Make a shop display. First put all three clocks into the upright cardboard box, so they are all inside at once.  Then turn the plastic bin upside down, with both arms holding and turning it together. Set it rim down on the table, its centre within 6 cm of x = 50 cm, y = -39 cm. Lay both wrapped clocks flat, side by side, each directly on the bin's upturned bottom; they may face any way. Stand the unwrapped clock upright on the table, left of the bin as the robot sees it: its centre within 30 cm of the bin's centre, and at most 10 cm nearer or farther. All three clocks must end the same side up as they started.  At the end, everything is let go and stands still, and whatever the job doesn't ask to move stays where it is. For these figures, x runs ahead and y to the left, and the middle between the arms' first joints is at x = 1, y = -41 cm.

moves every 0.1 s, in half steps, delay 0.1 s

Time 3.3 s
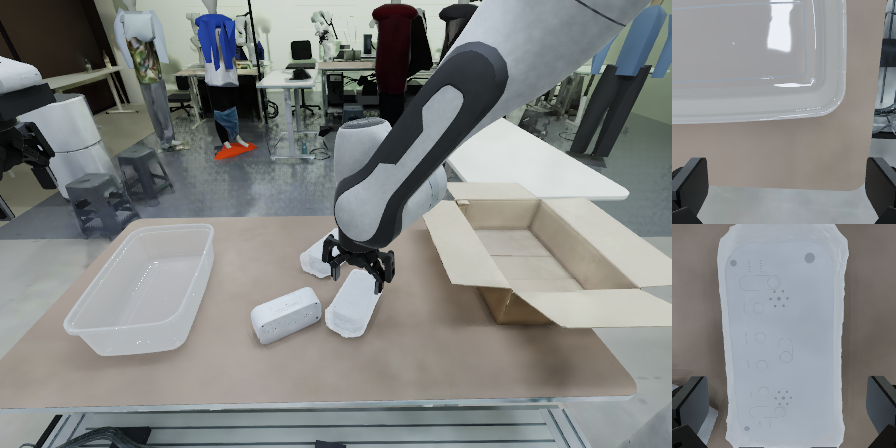C534 R511619368500600500590500456085e573479307 L385561355500600502504502400085e390479235

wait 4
R505510511500496500500
R509522525500492500500
R508536523500492500500
R505550517498494501500
R502556510498494501500
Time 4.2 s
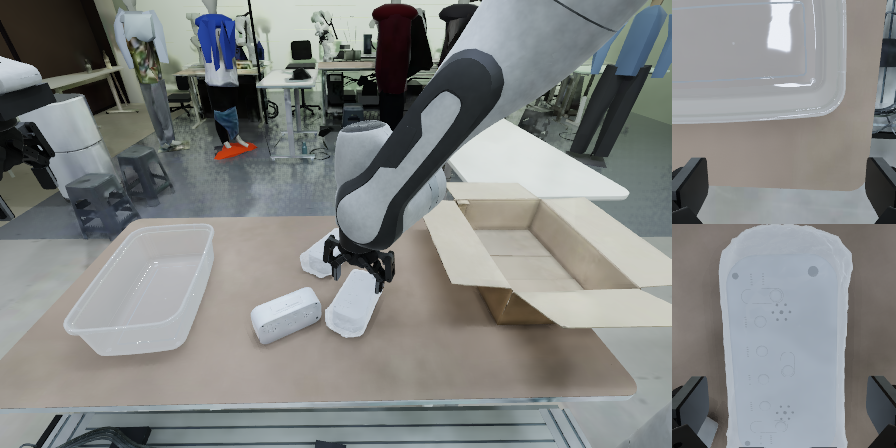C534 R513622370500600501590500457085e572480310 L385561355500600502504502400085e390479235

R500558504
R497550503
R496542502
R494530502
R498524501
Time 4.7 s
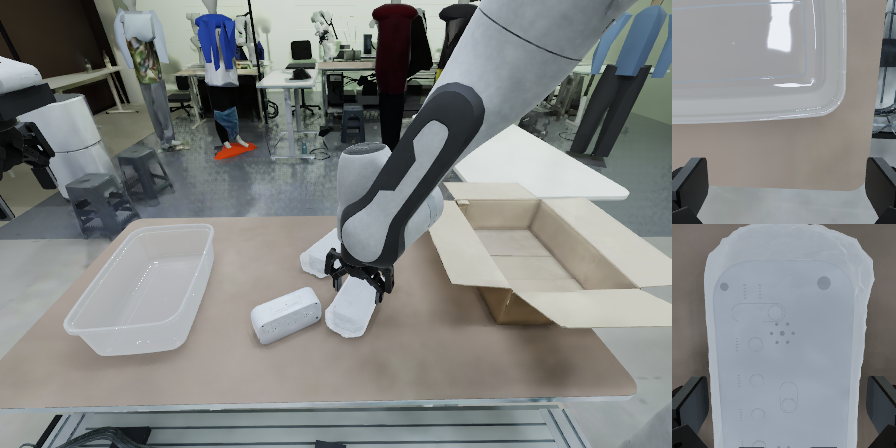C534 R513631370500600500591500459085e569483316 L385561355500600502504502400085e390479235

R498514501
R498508501
R498506501
hold
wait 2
R498502501500500500460
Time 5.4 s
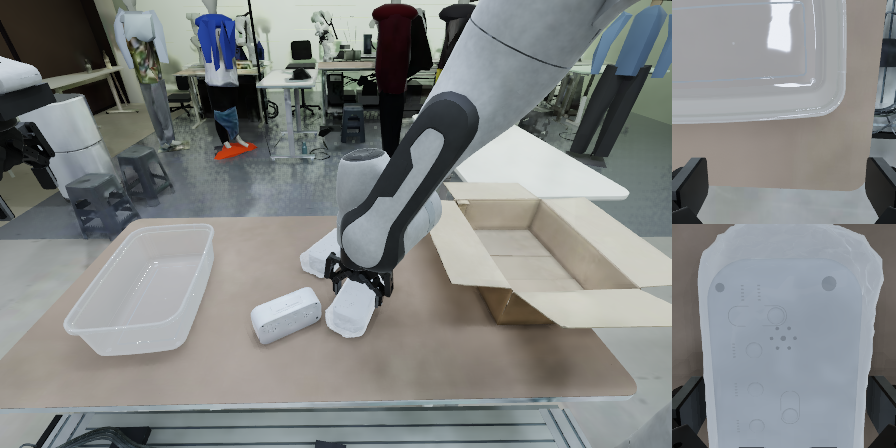C534 R513632370500600500591500459085e568485317 L385561355500600502504502400085e390479235

R498502501500500500460
R498502501500500500460
R501506497498500501460
R503506497498500501460
R503506497498500501460
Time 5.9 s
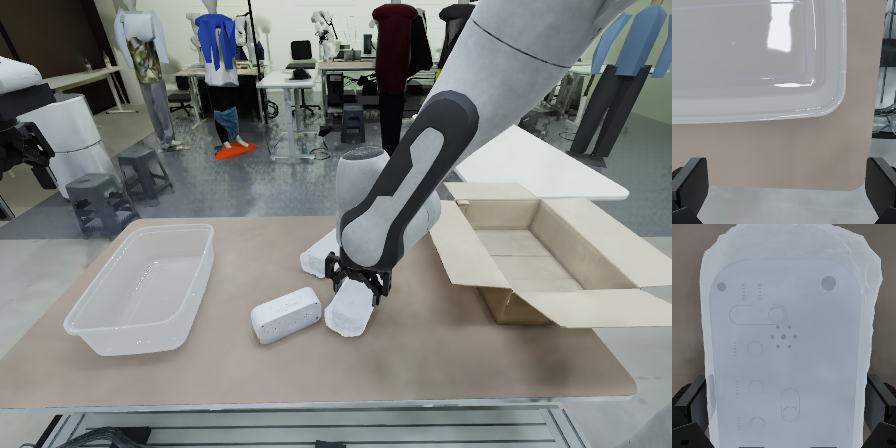C534 R512632371500600500591500459077e569484317 L385561355500600502504502400085e390479235

R503506497
R503506497
R503506497
R503506497
R503478497
R503452497
R512406502498504501490
R519362505
R547322517501510497490
R572300525501516497490
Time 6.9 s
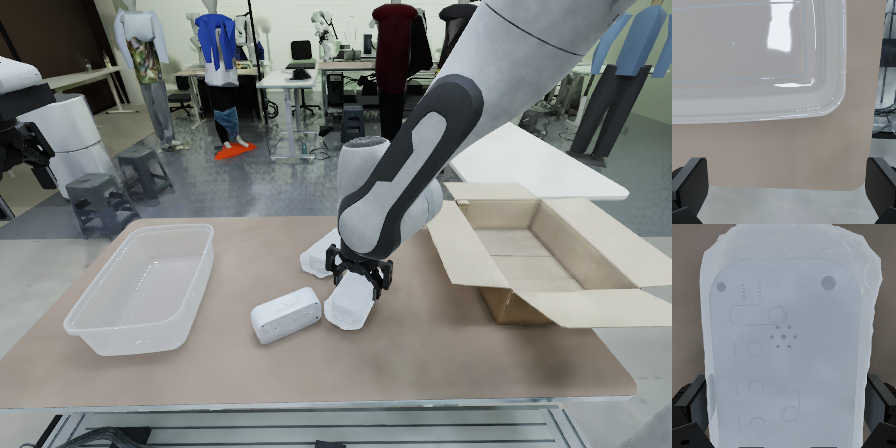C534 R513622373499600499589501455077e572481311 L385561355500600502504502400085e390479235

R610314537501526497490
R639340544499534498490
R662384552499540498490
R674420555498544501490
R676448554498546501490
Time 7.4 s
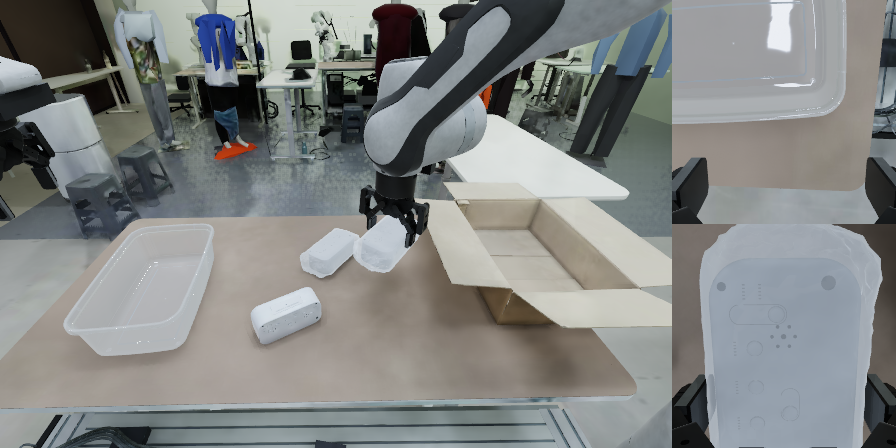C534 R536598386500600501576501435077e583474298 L385561355500600502504502400085e390479235

R672460554496548502490
R666462552496548502490
R661458554496550502490
R655454561496552502490
R652452569496552502490
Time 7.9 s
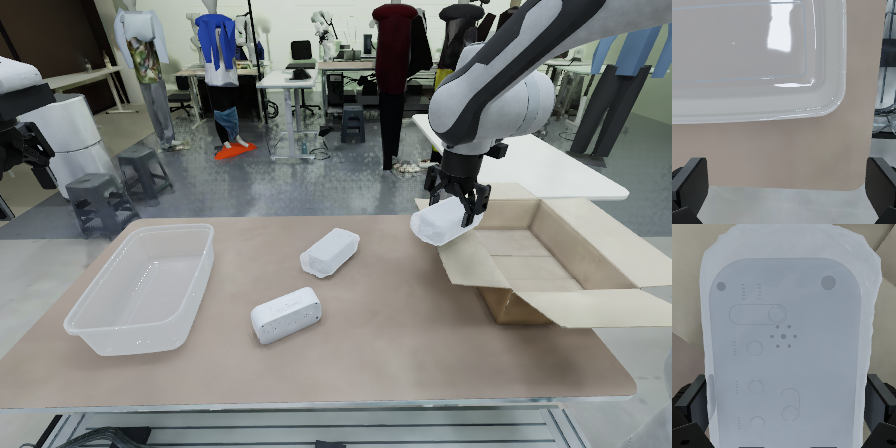C534 R571595399501600501552501415077e589473298 L385561355500600502504502400085e390479235

R650458574496552502490
R650466579496552502490
R646488580496552502490
R644506579496552502490
R625546572495546504490
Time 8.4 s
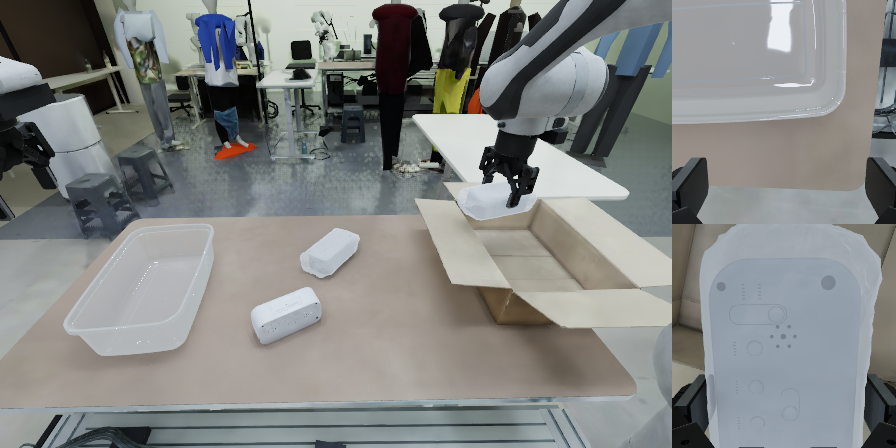C534 R605593414502600502519502402077e594477309 L385561355500600502504502400085e390479235

R605578566495542504490
R571612554497530503490
R545634548499522503490
R516632537500514504490
R501622528502508504490
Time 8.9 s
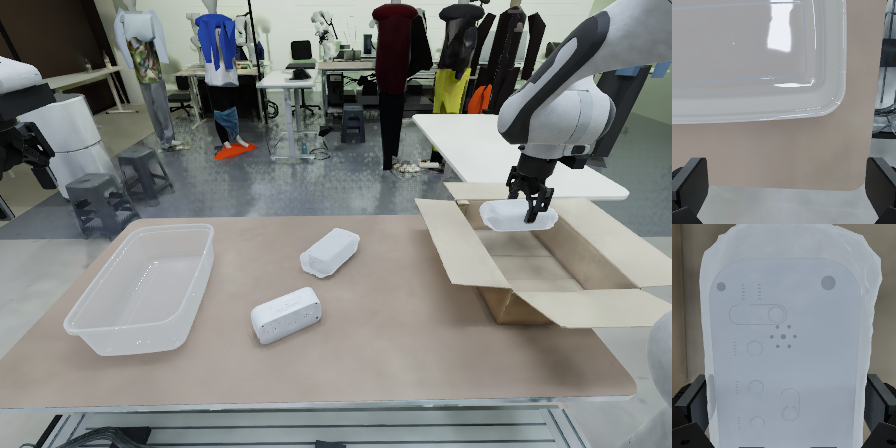C534 R619615420502600499503499400077e598485324 L385561355500600502504502400085e390479235

R493590525502506504490
R490564522
R490532522504502505490
R490512522504502505490
R500500500500500500490
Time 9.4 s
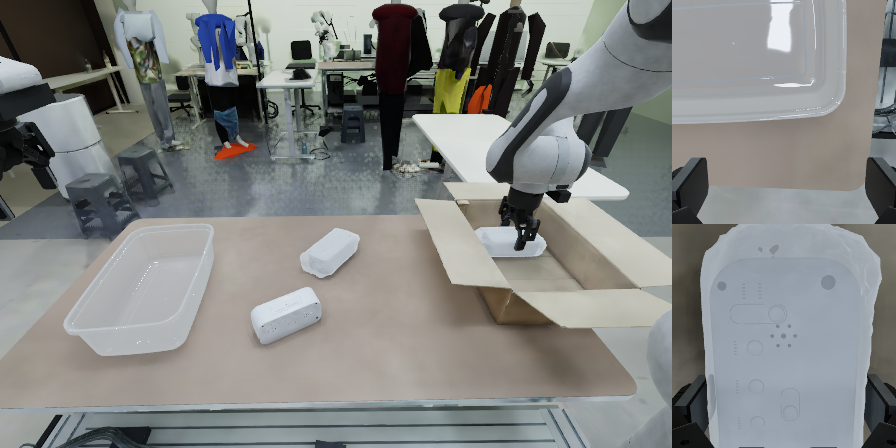C534 R620630421502600498501498400077e599493334 L385561355500600502504502400085e390479235

R500500500
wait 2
R497496503
R494492507501500502490
R492492512503500503490
R488492518504502505490
R488496518504502505490
R487498516504502505490
R489498516
R489498514
R489498514
R489498514
R489498514
R489498514
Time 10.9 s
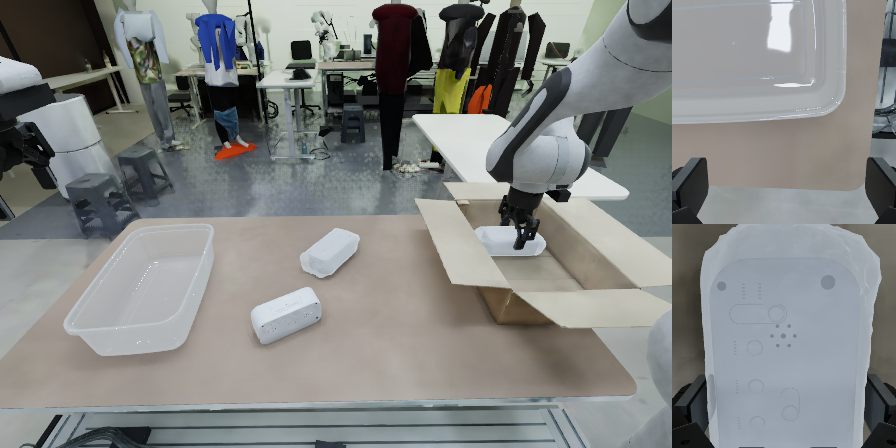C534 R620630421502600499501499400077e599493334 L385561355500600502504502400085e390479235

R490498511
R491498508
R493498505
R494498502
R496498502
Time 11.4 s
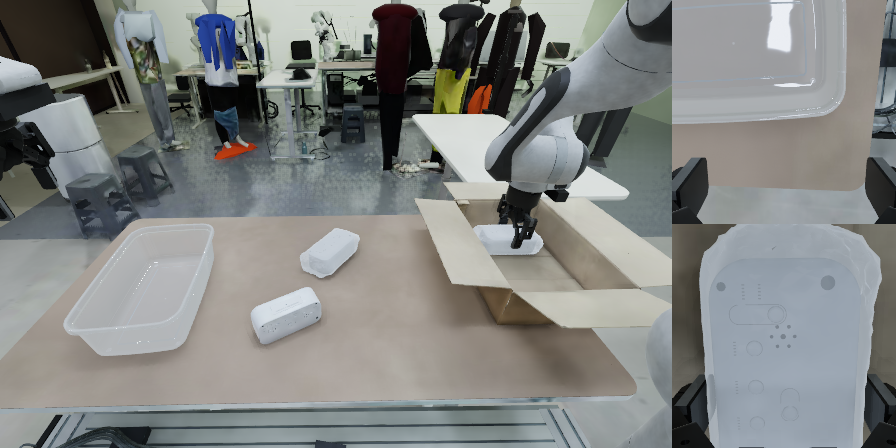C534 R619630423500600500500500400077e599493335 L385561355500600502504502400085e390479235

R496498500
hold
hold
hold
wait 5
R501498497500498500514
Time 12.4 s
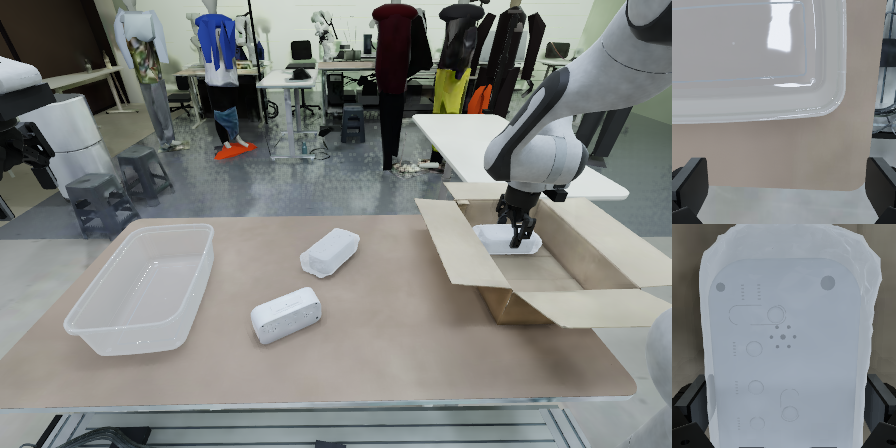C534 R618630423500600500500500400077e599493335 L385561355500600502504502400085e390479235

R501498497500498500508
R501498497500500500508
R501496497
R504494498
R506494498
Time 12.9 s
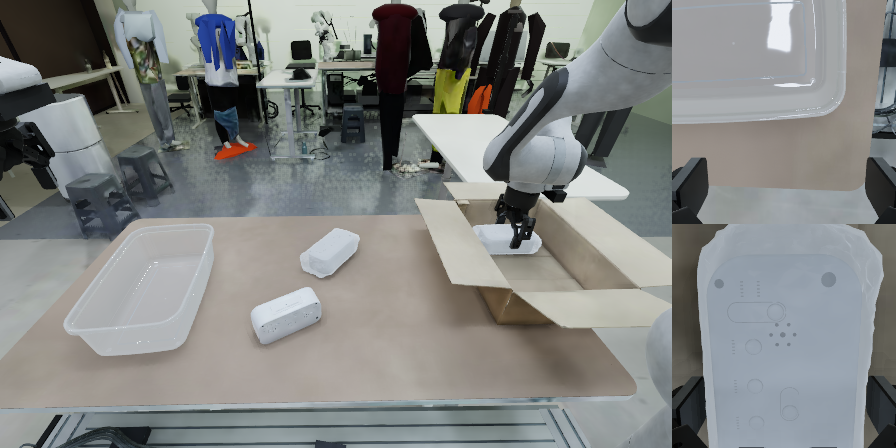C534 R618631423500600500501500400085e599494335 L385561355500600502504502400085e390479235

R506494498
R506494498
R506494498
R506494498
R506494498
R504488494
R502482490
R502468488
R500454485
R501432487
R500414489
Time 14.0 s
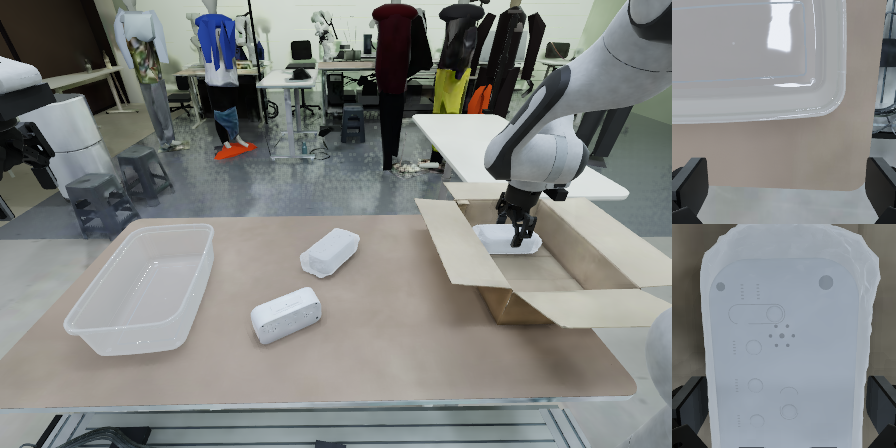C534 R618628424500600501501501400085e599492333 L385561355500600502504502400085e390479235

R491400489496498500500
R482394488495496498500
R438388483494486496500
R397388479493476494500
R351414473491466495500
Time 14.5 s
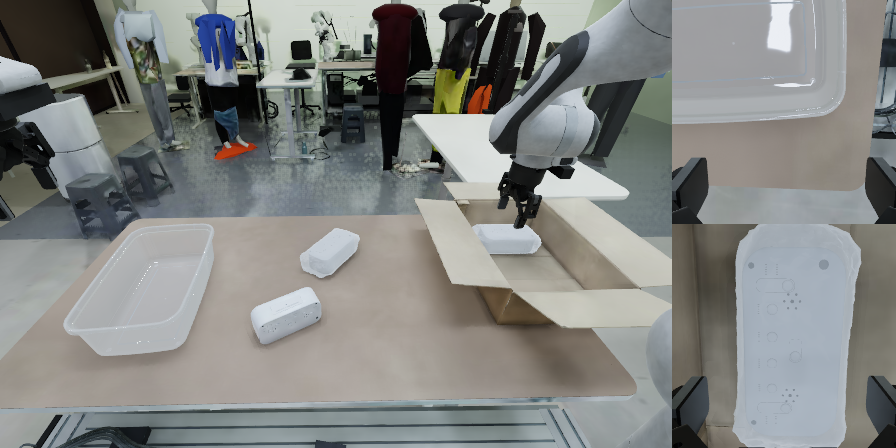C534 R612612425499600502506502400085e597486326 L385561355500600502504502400085e390479235

R324440467491462493500
R318466462491460493500
R321482460490462491500
R328488461492462491500
R334488465492462491500
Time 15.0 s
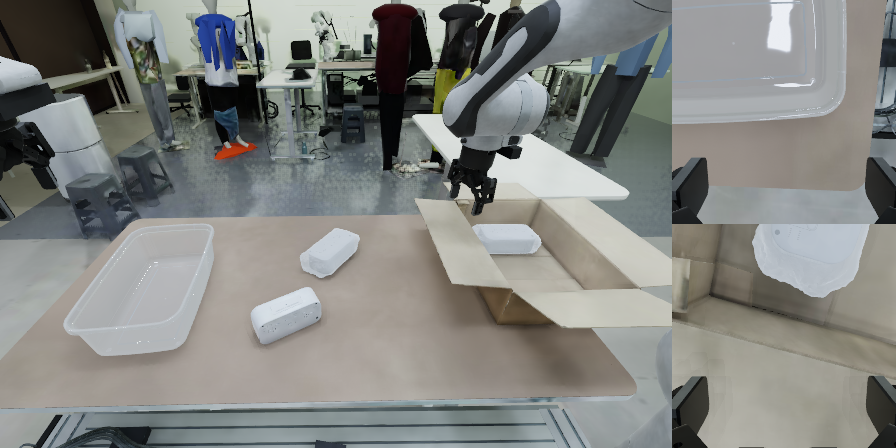C534 R576605422499600498533499406085e588483321 L385561355500600502504502400085e390479235

R336484469493462490500
R337482475493462488500
R335484482493462488500
R333488487493462488500
R332494495495464489500
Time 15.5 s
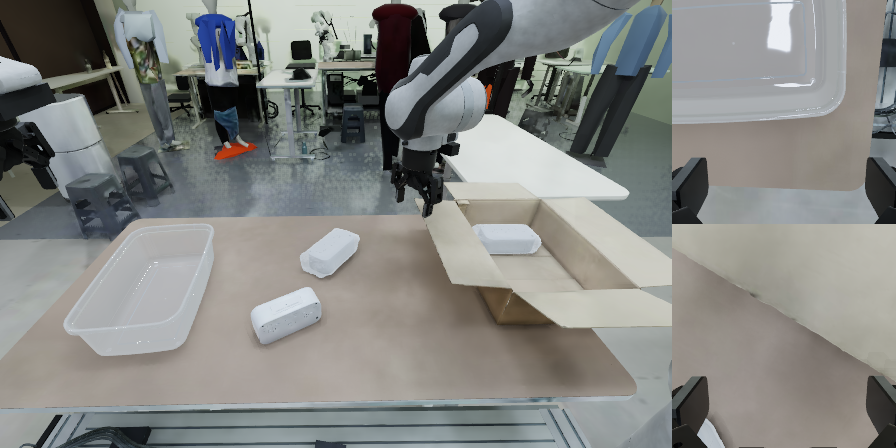C534 R538602415501600495560495420085e579484321 L385561355500600502504502400085e390479235

R331498497495464489500
R332500499494464487500
R330502500494462487500
R347534505495466489500
R366566508495470489500
